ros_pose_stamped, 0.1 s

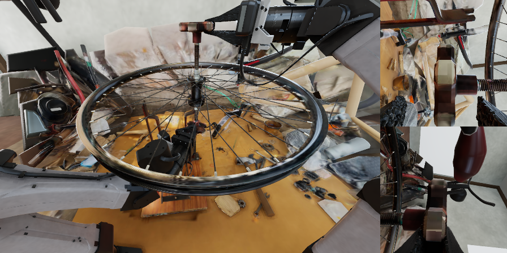R 263 -10 602, 12 99 5, -15 -4 99, 16. L 283 38 301, 93 -34 11, -13 -6 99, 62. Camera -85 6 556, 85 9 -52, 8 -100 -4
right_pose: {position: {x: 0.2633, y: -0.0103, z: 0.6020}, orientation: {x: -0.011, y: 0.688, z: 0.720, w: 0.096}}
right_gripper: {position: 0.0159}
left_pose: {position: {x: 0.2825, y: 0.0383, z: 0.3006}, orientation: {x: 0.566, y: 0.356, z: 0.457, w: 0.587}}
left_gripper: {position: 0.0618}

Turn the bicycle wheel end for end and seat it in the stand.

right_pose: {position: {x: 0.2607, y: -0.0118, z: 0.6174}, orientation: {x: -0.039, y: 0.667, z: 0.733, w: 0.126}}
right_gripper: {position: 0.0000}
left_pose: {position: {x: 0.2825, y: 0.0381, z: 0.3007}, orientation: {x: 0.565, y: 0.355, z: 0.457, w: 0.588}}
left_gripper: {position: 0.0614}
